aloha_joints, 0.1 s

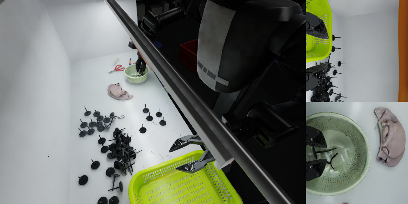R joints 58 -50 -44 -128 -50 61 12, 232 -485 52, 35 5 -94, 21 -98 3, 26. L joints 44 9 8 -149 11 26 -5, 382 228 207, 95 -16 -27, -17 -99 -1, 56. Camera 531 371 700, -29 -61 -74, -90 43 0
[0.772, 0.165, 0.142, -2.597, 0.199, 0.454, -0.085, 0.61, 1.008, -0.873, -0.775, -2.236, -0.865, 1.058, 0.215, 0.28]

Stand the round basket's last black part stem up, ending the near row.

[0.772, 0.165, 0.142, -2.597, 0.199, 0.454, -0.085, 0.60, 0.984, -0.920, -0.745, -2.220, -0.876, 1.094, 0.206, 0.16]
